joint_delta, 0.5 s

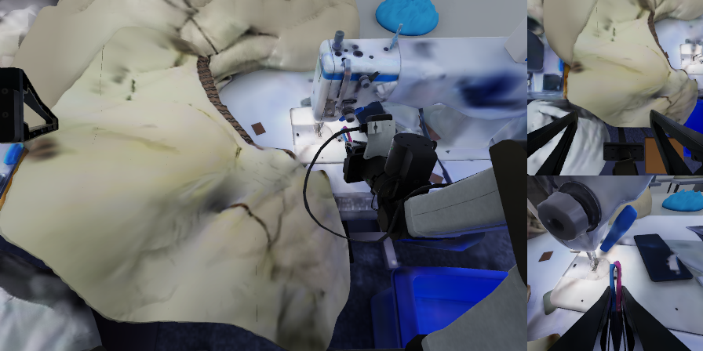R joints -2 106 29 51 -12 -2, 424 -210 43, 89 17 -42, 17 -98 -5, 15. L joints 13 77 99 -85 5 10, 272 278 311, 48 1 -88, 2 -100 0, 98. Camera 62 -7 546, 50 -1 -87, -2 -100 0

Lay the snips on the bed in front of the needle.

R507555502529487493494
